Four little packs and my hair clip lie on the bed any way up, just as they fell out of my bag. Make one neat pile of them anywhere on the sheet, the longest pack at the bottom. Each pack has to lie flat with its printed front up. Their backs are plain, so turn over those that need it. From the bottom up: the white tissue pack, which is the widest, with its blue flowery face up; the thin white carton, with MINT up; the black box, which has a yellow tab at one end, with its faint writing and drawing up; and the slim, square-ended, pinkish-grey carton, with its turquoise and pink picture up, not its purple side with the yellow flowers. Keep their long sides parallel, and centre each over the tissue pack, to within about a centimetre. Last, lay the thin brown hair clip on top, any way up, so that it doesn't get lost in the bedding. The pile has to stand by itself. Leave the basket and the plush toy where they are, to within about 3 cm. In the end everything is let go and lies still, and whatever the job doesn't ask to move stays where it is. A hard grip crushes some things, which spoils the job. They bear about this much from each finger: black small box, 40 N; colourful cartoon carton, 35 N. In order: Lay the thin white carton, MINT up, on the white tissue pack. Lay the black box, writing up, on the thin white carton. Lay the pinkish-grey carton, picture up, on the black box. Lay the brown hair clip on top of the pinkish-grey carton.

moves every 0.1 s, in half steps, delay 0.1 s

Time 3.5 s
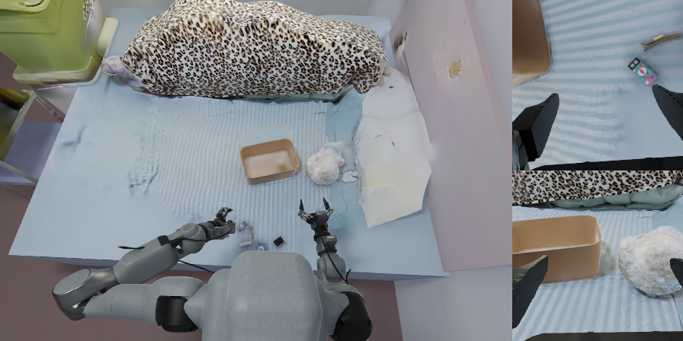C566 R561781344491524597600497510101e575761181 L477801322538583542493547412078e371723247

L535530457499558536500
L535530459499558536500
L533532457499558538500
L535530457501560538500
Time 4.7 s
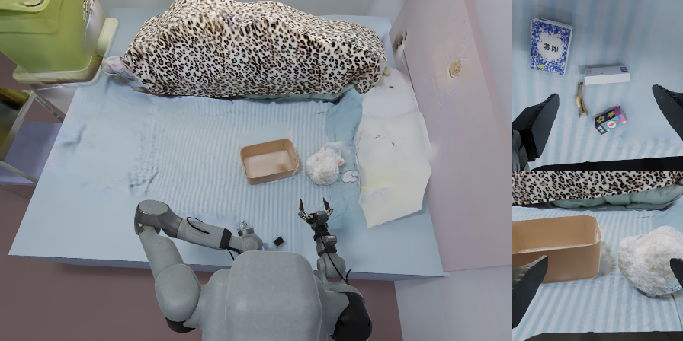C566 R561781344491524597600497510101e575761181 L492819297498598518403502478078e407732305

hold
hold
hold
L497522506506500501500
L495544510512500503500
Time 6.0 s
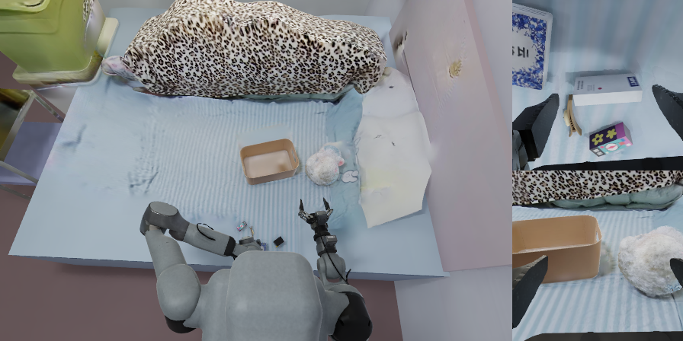C566 R561781344491524597600497510101e575761181 L490837301495596528403502477069e411737304

L500502498500500500475
L500500500500500500489
L500502498500500500489
L500502498498500500489
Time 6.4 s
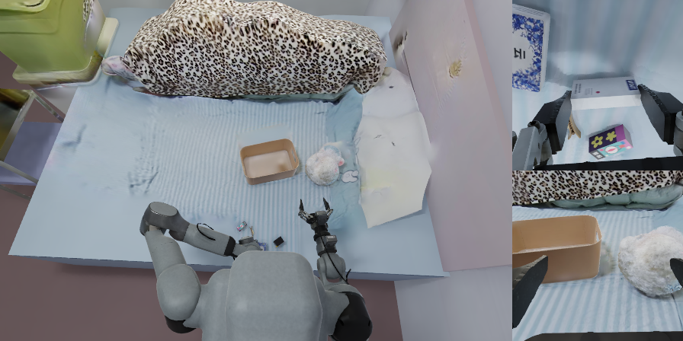C566 R561781344491524597600497510101e575761181 L490837301495596528403502477056e411737304

L500500498
hold
L502472498498498498490
L504442498496496494490
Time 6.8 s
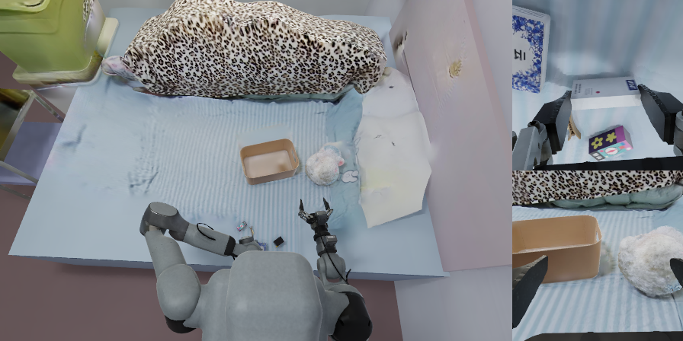C566 R561781344491524597600497510101e575761181 L490836301495596527403502476056e410736304

L516444503484484477490
L520464500473474464490
L516482505471470462490
L518492501469470462490
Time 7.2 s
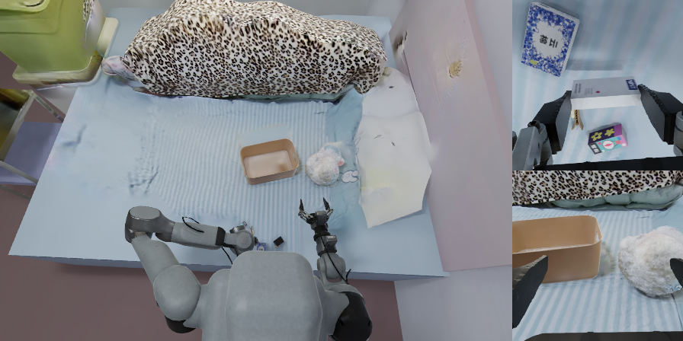C566 R561781344491524597600497510101e575761181 L493828299510599512408514463056e398732297

L514498503469468464490
L511500507471468464490
L512500505471470464490
L508502503469470464490
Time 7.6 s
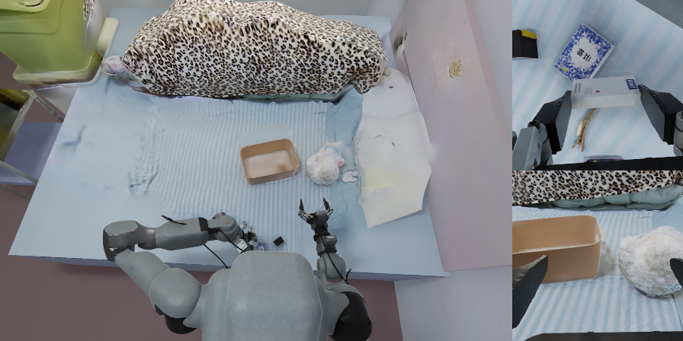C566 R561781344491524597600497510101e575761181 L498826297540591492427527437056e385729282

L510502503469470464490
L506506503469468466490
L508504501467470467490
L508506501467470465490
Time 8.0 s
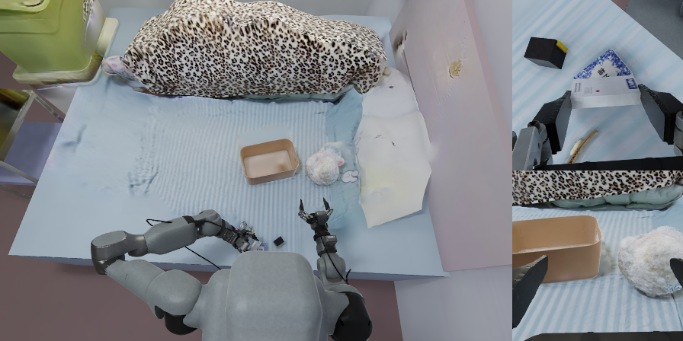C566 R561781344491524597600497510101e575761181 L502825296566573483450526417056e380730273

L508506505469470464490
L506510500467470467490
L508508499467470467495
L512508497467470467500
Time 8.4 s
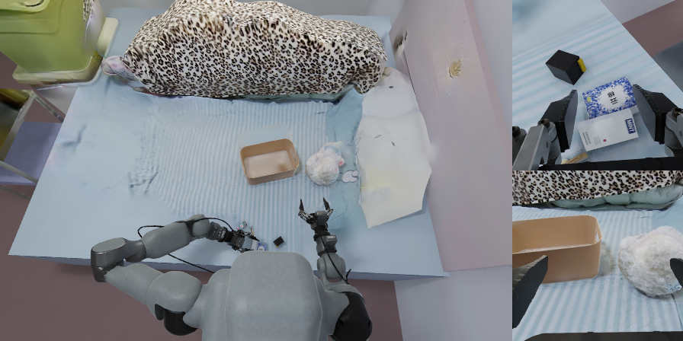C566 R561781344491524597600497510101e575761181 L505824297587547485475514404047e380732269

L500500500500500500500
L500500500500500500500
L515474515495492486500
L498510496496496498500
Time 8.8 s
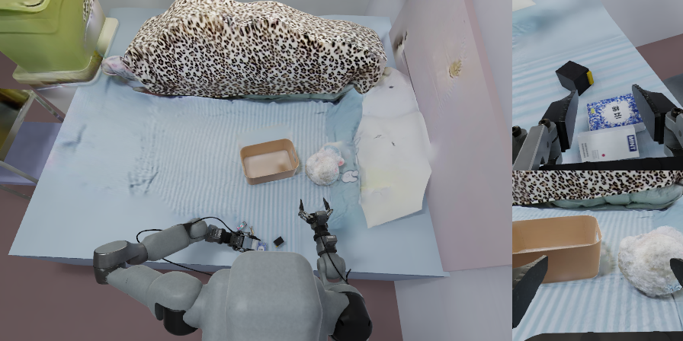C566 R561781344491524597600497510101e575761181 L506823297590541487481511402047e381735267

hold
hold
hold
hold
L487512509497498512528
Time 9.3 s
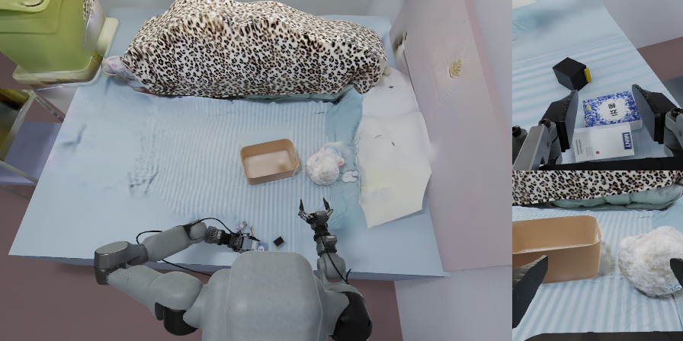C566 R561781344491524597600497510101e575761181 L506824297590541487482510402047e381735267

L471528518492496527528
L474534520492496529521
L483540517494498525507
L500536504497500512500
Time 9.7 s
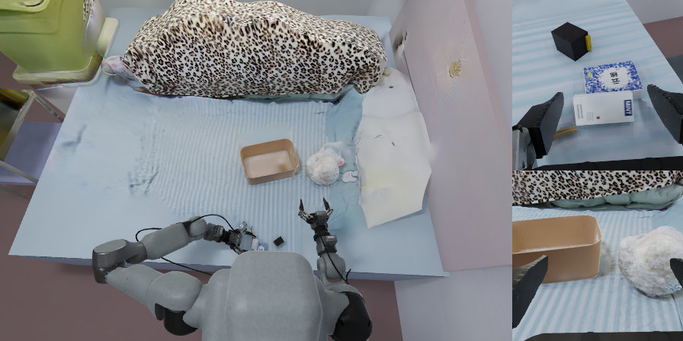C566 R561781344491524597600497510101e575761181 L500832300581557487484500401071e381734269

L512528501
L506518498500500500473
L502508498500500500473
L500502500500500500479
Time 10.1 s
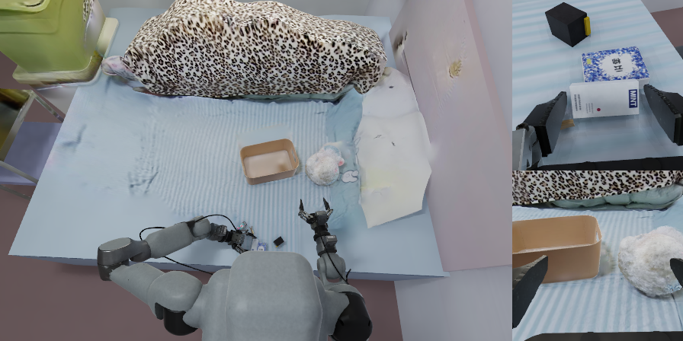C566 R561781344491524597600497510101e575761181 L502835300580558487484501401055e382736270

L500502500500500500489
L500502500500500500491
L500502500500500500491
L500476500500500504490
L500450498500500506490
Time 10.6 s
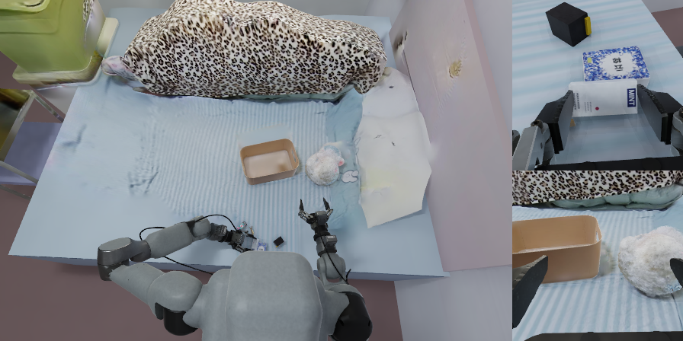C566 R561781344491524597600497510101e575761181 L502835300580559487484500401053e382735270

L506442498504498522490
L508454497507496538490
L519458492509498539490
L517474491507498542490
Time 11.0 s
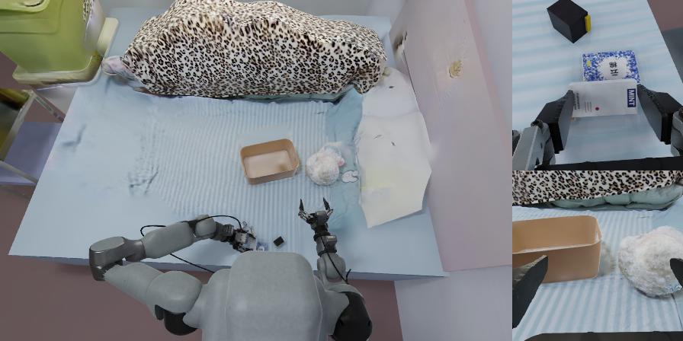C566 R561781344491524597600497510101e575761181 L500829300561578492488499401053e381730273

L519480488507500542490
L519482488507500540490
L517484491507498540490
L480500498511498557490e716268775
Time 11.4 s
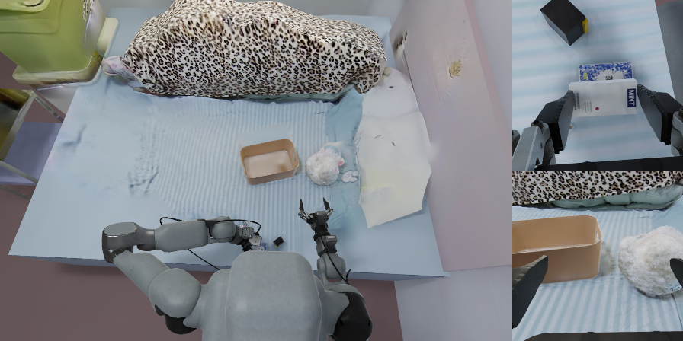C566 R561781344491524597600497510101e575761181 L510825296545589494491498400053e394723292

L447510508514500569490e756272728
L427514520518498573490e767298666
L430510530519500555490e692358594
L448504530515502531490e606420539
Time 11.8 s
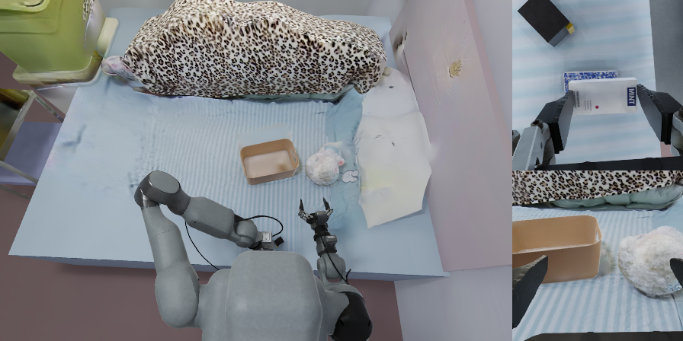C566 R561781344491524597600497510101e575761181 L505826294514599499494499400053e422700321

L482500520507502509490
L496500504
hold
hold
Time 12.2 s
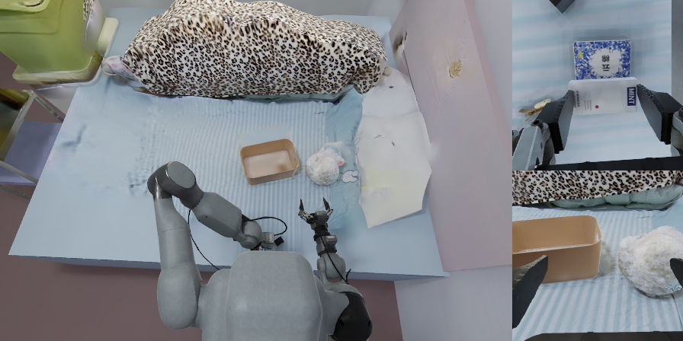C566 R561781344491524597600497510101e575761181 L503827297510599501493502400053e433693325

hold
L518510499500502498490
L536522497500504498490
L534530495e563504513
L526532496500502498490e563494511
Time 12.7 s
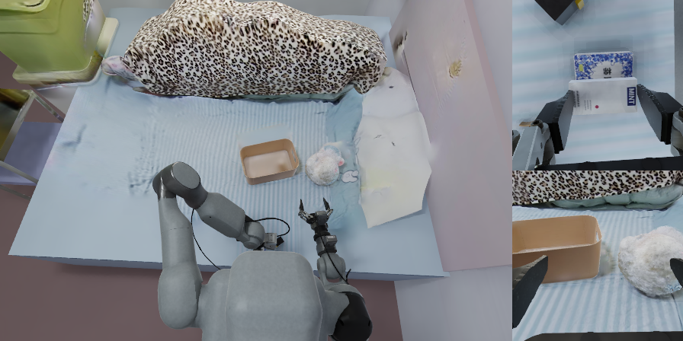C566 R561781344491524597600497510101e575761181 L509830295512599500491501400053e437694326

L504528506
L496524504
L498514498498500500521
L500506496498500500521e520488502
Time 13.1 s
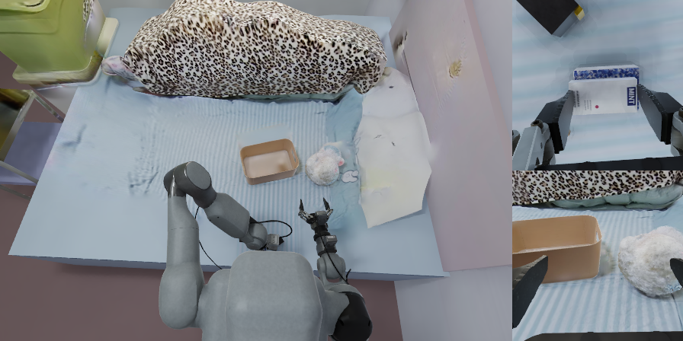C566 R561781344491524597600497510101e575761181 L509834296511599501490502401055e443694327

L500502500500500500516e520486502
L496502504502500500506
hold
hold
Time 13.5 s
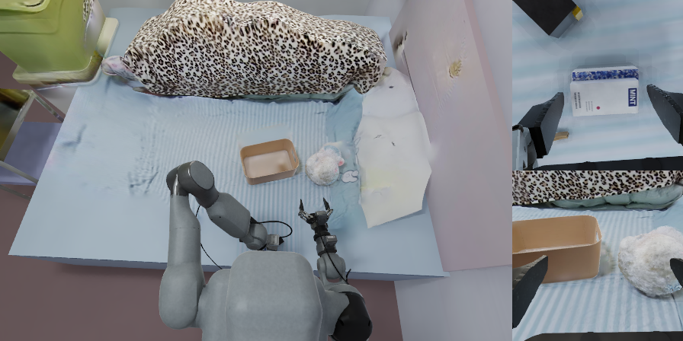C566 R561781344491524597600497510101e575761181 L509835296512599501490502400070e446693328

hold
hold
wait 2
R488516481498494498463 L498470500
R477532460496488498463 L494442500500502500500
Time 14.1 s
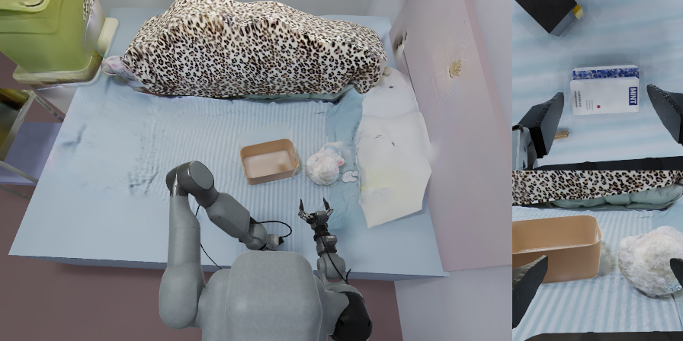C566 R560781343490523597599497511090e577758179 L508833296511599500491502400070e443690327

R465554439490482497474e557448467 L474428520498520494500
R460562429488478495492e566442468 L449430534495534488500
R456564425490478495500 L418440555497540486500
R456564425490478497500 L410450556495546486500e426400454
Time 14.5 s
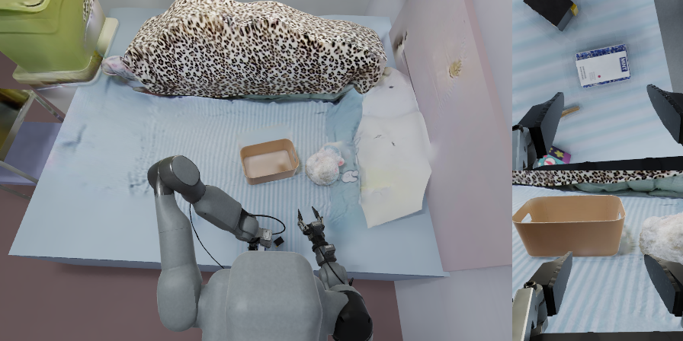C566 R554790332479529593597496524064e584751174 L503821299518598494472500404070e435676324

R456566423488478497500 L403454560493546487500
R459564423490478495500 L405454566495544484500
R457564423490478495500 L415462563497538488500
R458566425488478497500 L428468554497532490500
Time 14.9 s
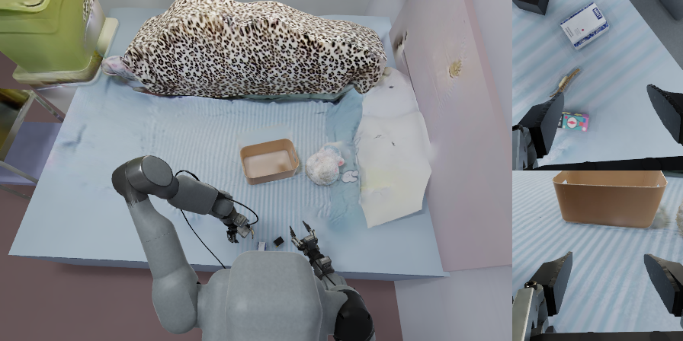C566 R543804315464536586591495541064e590742170 L483810308526594478437500423070e422660315

R458562425488478497500 L461482537500516496500
R457562423490478495500 L486496523
R462554433492480497500 L500498504e490504497
R469548442492484499500 L500498504e488504497
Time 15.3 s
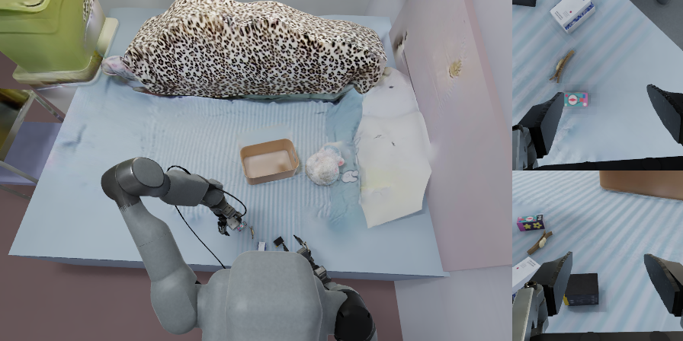C566 R535815301452543577584496555064e594738169 L478808312526594476431500427070e419658312

R485528469496492498500 L502498504
R495510488
hold
hold
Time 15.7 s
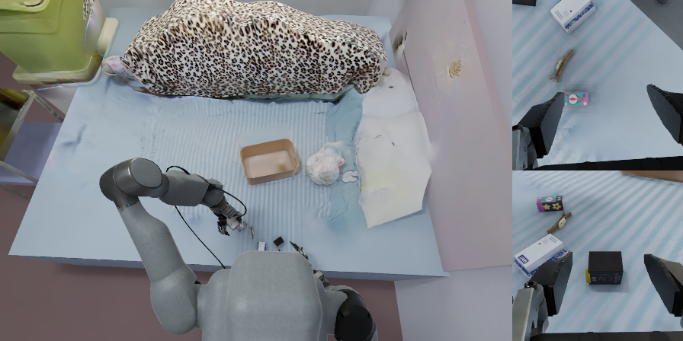C566 R533819297450544574582497558064e596738170 L478808312526594476431500427070e418658312

hold
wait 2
R493522509
R486542519
R482554528
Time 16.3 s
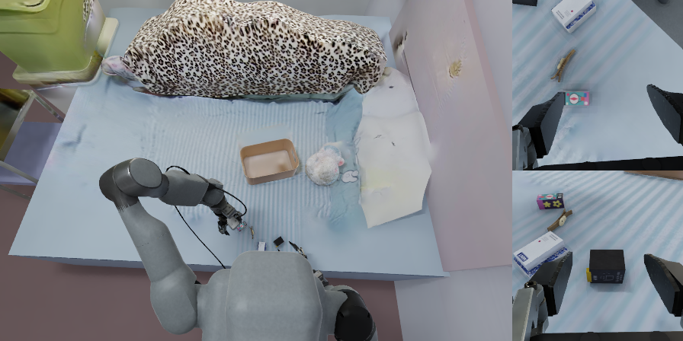C566 R532823299449545574581496558064e595741172 L478808312526594476431501427070e418658312

R482556528
R486546523
R491536517
R491528515
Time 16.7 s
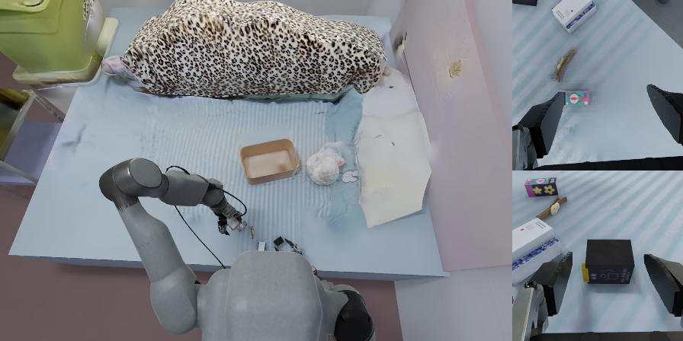C566 R529831303449545574581496558064e592749176 L478808312526594476431501427070e418658312

R491528515
R493518511500502500465
R498508504500502500465
R498502500498500500476
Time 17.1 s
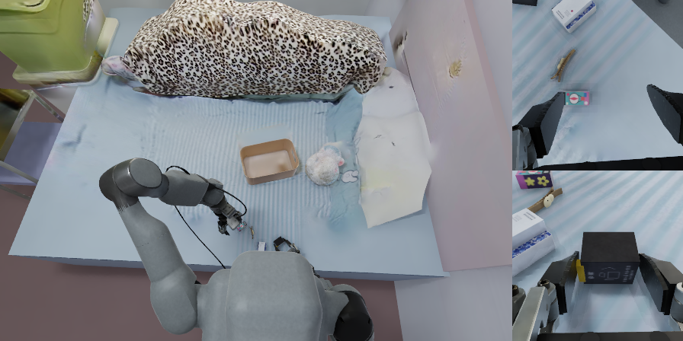C566 R528835305450545574582496557036e590752178 L478808312526594476431501427070e418658312

R500500502498500500493
R500500502500500500494
R500502502500500500494
R500502502500500500494
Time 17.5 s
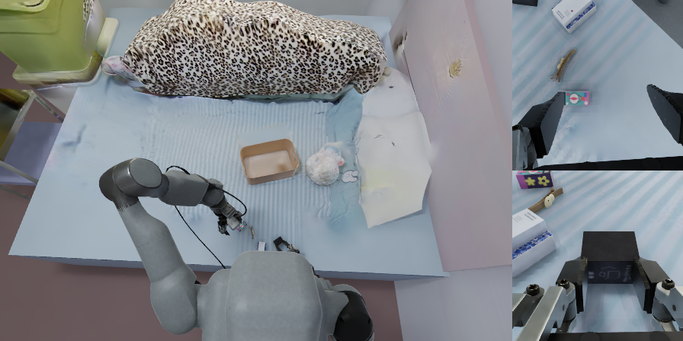C566 R527835305450545574582496557035e590752178 L478808312526594476431501427070e418658312

R500500500500500500504
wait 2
R500470498502498500500
R498440498502494498500
R492438501513472485500
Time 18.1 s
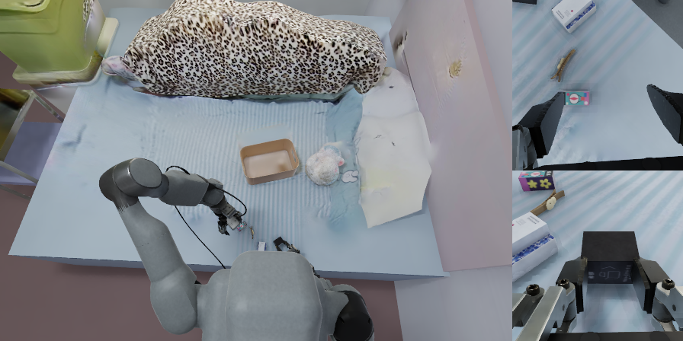C566 R527831304449546573581496559035e593751179 L478808312526594476431501427070e418658312

R484448501524454476500
R486468501528448472500
R482476499526446472500
R480482500526446472500
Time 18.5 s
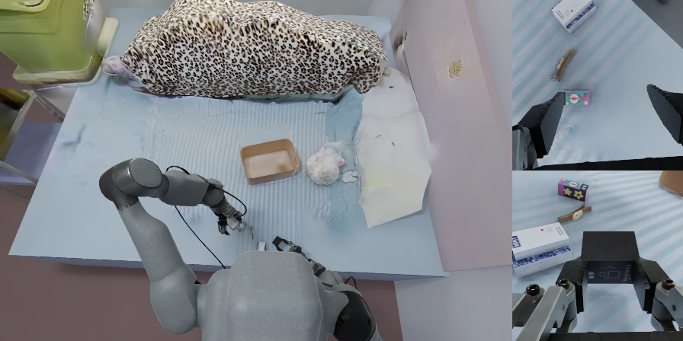C566 R524824303433546559551470581036e606748186 L478808312526594476431501427070e418658312

R480480502528446474500
R480482500528446474500
R482484499530446473500
R480484500530446475500
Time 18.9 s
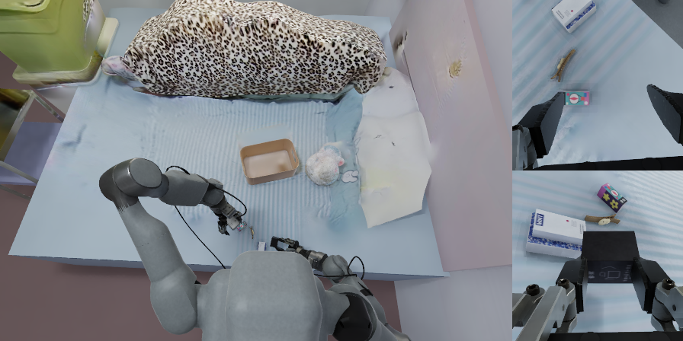C566 R521822301424551539508447584036e617749200 L478808312526594476431501427070e418658312

R480486498530446473500
R480484500530444475500
R478482500530444477500
R482486501532446475500
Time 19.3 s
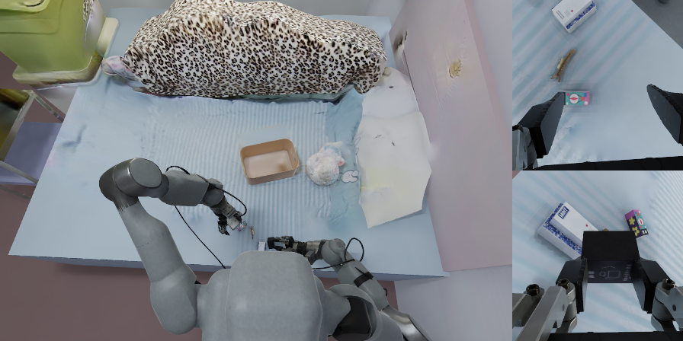C566 R518821300422559521470435569036e621750212 L478808312526594476431501427070e418658312

R480486498532444477500
R478486498532444479500
R478488502532444479500e509504588
R474488498532444479500e510498596
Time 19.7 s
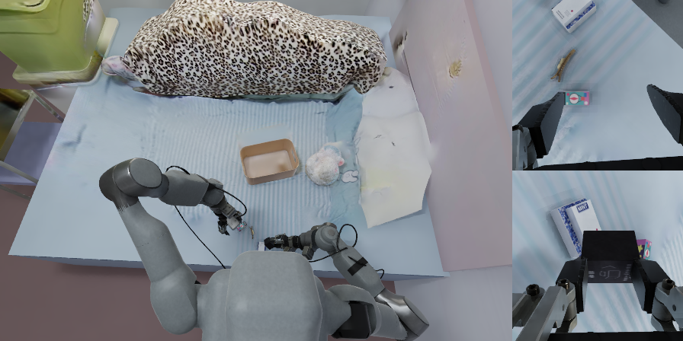C566 R514820299429570503434431529036e623753229 L478808312526594476431501427070e418658312

R482492498532442477500
R477492494531440481500
R474490498533442483500e519456627
R482492498533442481500
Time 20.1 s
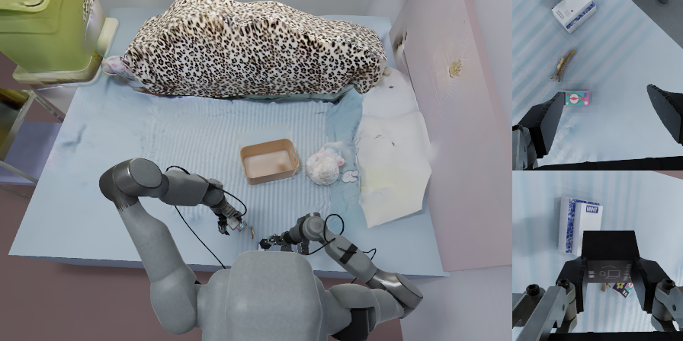C566 R511819298441581494421441482036e623749250 L478808312526594476431501427070e418658312

R485496493532440479500
R483496493533438481500e491412651
R481496492533436483500e474406649
R488500495533438481500
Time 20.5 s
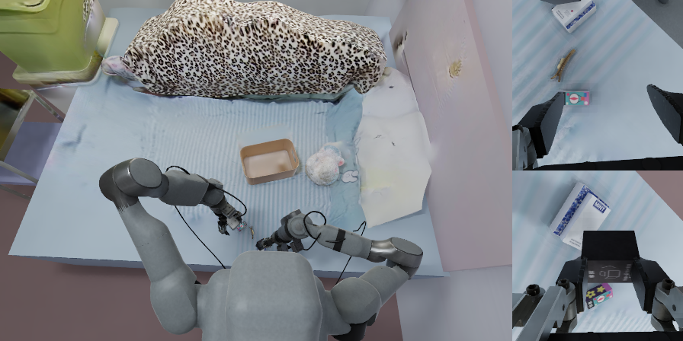C566 R507819298456589492433461437035e622734279 L478808312526594476431501427070e418658312

R485500493533438481500
R483500493533436483500e428408620
R485502493531436483500e417404611
R490504495531436483500
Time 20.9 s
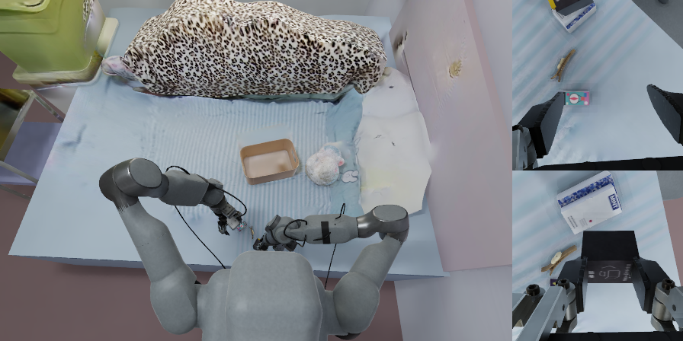C566 R503819298470595497465486407035e609718302 L478808312526594476431501427070e418658312

R489504493531436485500
R495502492515464491500e438446545
R503500494504490496500e475472518
R504500502
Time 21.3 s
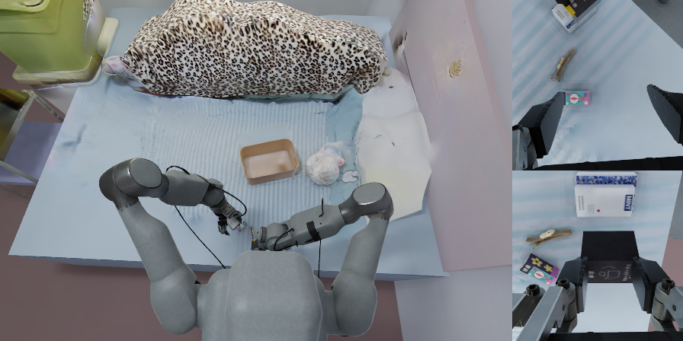C566 R502820297476597503492501400035e596707314 L478808312526594476431501427070e418658312

hold
R500500496
hold
hold
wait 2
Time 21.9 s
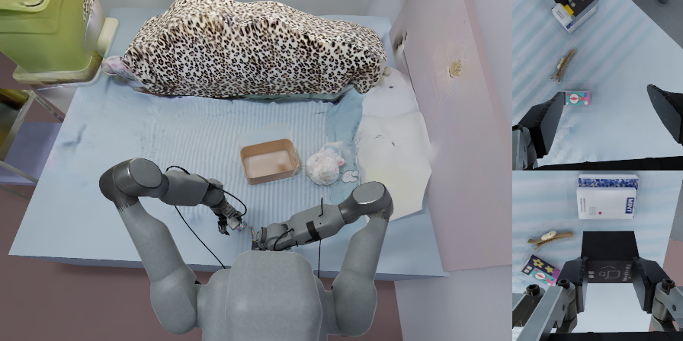C566 R502820297476597503492501400035e597706313 L478808312526594476431501427070e418658312

hold
R514512499501502514500
R528524498502502528500
R545538488500504526500e567482462
R539540487500502522500e546486470
R530534496501500510500
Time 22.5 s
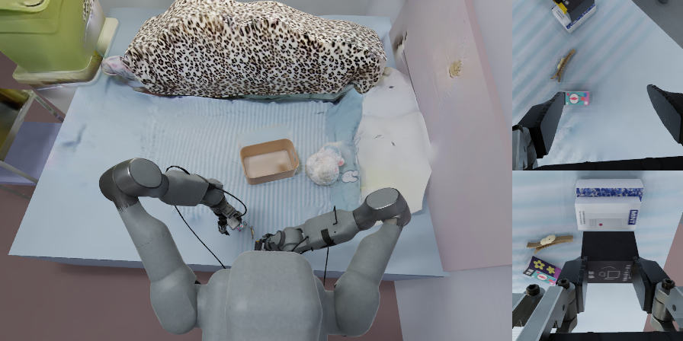C566 R506825296456590505491501400035e608705307 L478808312526594476431501427070e418658312

R518532501
R502516500500500500523
R502508500500500500523
R500504502500500500516
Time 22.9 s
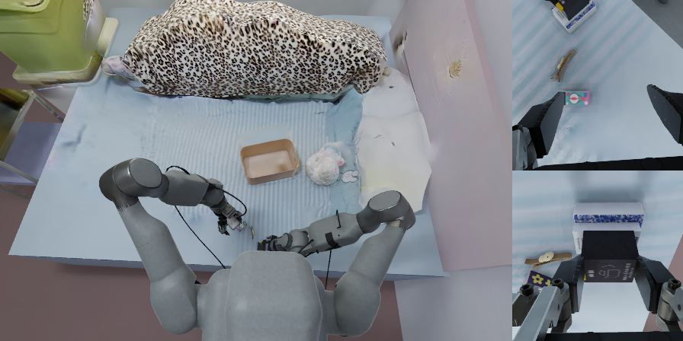C566 R508829296456590505490501400054e610706306 L478808312526594476431501427070e418658312

hold
hold
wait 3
R508472499 L505514514500502498500
R514444499 L508528527500506498500
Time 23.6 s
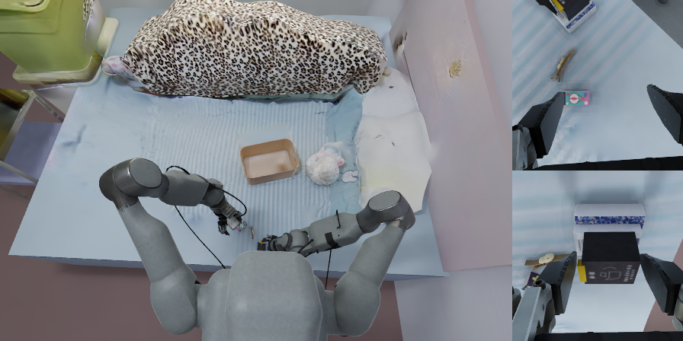C566 R509828296457590505491501400057e612703304 L479808313526593476431501428070e419660313

R533428509 L514544543500508498500
R549428516 L518552553500508498500
R575446534 L516548547500508498500
R588460543 L513540539500506498500
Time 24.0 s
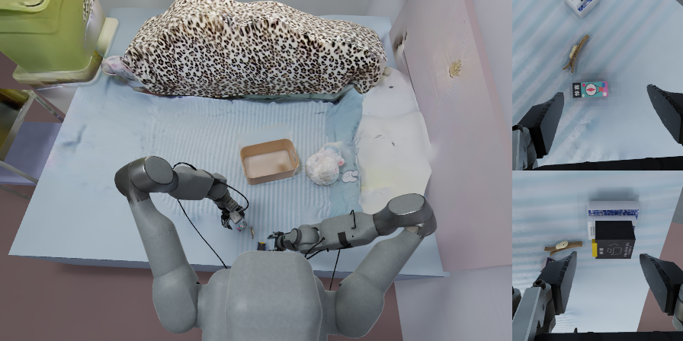C566 R518815299456590504492500400057e621692295 L482817322526593474427502432070e423667318

R596468550 L508522521
R595468554 L503508508
R584472549
R574476544
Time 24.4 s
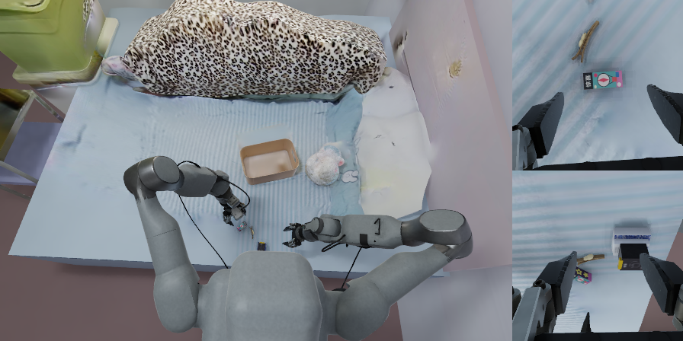C566 R535809306456590504492500400057e631682282 L482820325526593474426502432070e425671320

R540488527 L502500498
R513496513 L502500498
hold
hold
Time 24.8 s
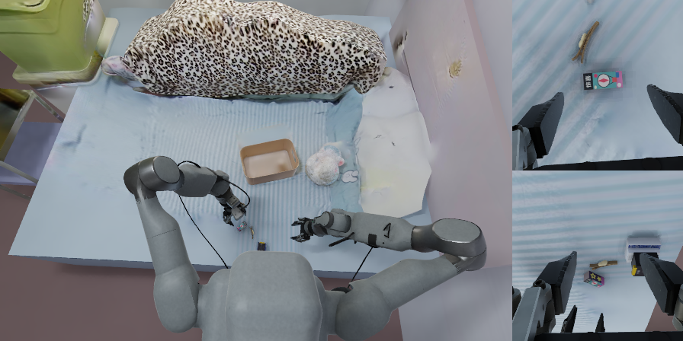C566 R542807311456590505491501400057e635679275 L482820325526593474426502433070e426673321

L506532496
L509564491
L509574485
L507568489
L505552494e497556506
